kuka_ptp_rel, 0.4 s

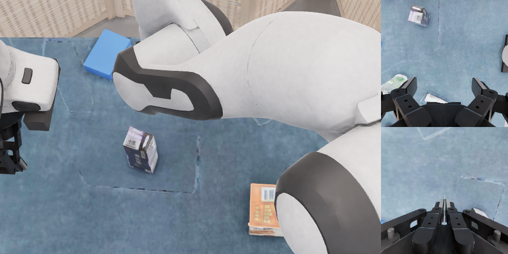R joints 15 20 15 -117 -10 135 74, 515 35 132, 0 -4 -100, -99 -13 1, 2. L joints 0 -40 1 -154 0 113 46, 331 249 303, 0 0 -100, -100 2 0, 85. Camera 26 -11 1013, 42 1 -91, 3 -100 0

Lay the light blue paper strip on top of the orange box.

R: PTP_REL {A1 -3.20, A2 -5.45, A3 -0.46, A4 -7.28, A5 2.15, A6 2.26, A7 -4.47}
R: GRIP(0.2)
